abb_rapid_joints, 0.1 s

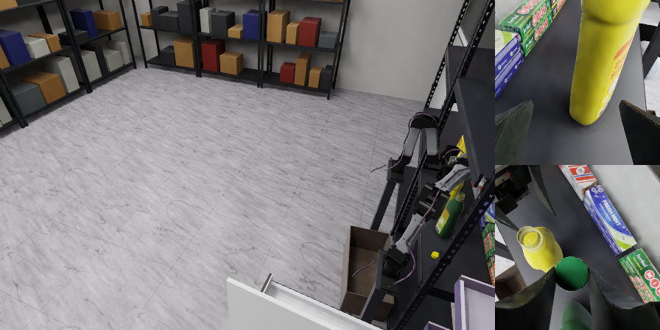R joints 59 104 113 -38 0 -1, 266 40 320, 45 75 -48, 86 -51 2, 31. L joints -9 88 19 65 69 1, 261 200 125, 21 -98 -2, -98 -21 5, 87. Camera -277 -1420 1267, -31 73 -61, 92 39 0
T_ROB_R: MoveAbsJ [59.0,104.2,113.2,-37.5,0.1,-1.3], vmax, fine, tool0;
T_ROB_R: g_MoveTo 31.3;
T_ROB_L: MoveAbsJ [-8.8,88.3,19.3,65.5,69.2,0.6], vmax, fine, tool0;
T_ROB_L: g_MoveTo 87.0;

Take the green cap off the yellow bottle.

T_ROB_R: MoveAbsJ [56.3,100.6,108.1,-36.8,3.5,0.7], vmax, fine, tool0;
T_ROB_R: g_MoveTo 0.0;
T_ROB_L: MoveAbsJ [-9.5,96.2,19.3,73.7,75.0,0.6], vmax, fine, tool0;
